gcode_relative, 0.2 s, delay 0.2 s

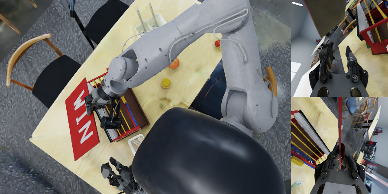R 418 47 349, 26 71 -66, 57 44 69, 5. L 250 176 235, 99 -13 -7, -14 -68 -72, 36. Camera 196 -3 1179, 10 -13 -99, -80 -60 0

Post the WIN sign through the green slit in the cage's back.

T1 G91 G1 X9.6 Y-1.5 Z8.9 A3.0 B5.4 C-5.7 S0.0
T2 G91 G1 X-0.1 Y-0.3 Z0.5 A0.0 B0.1 C0.0 S36.1
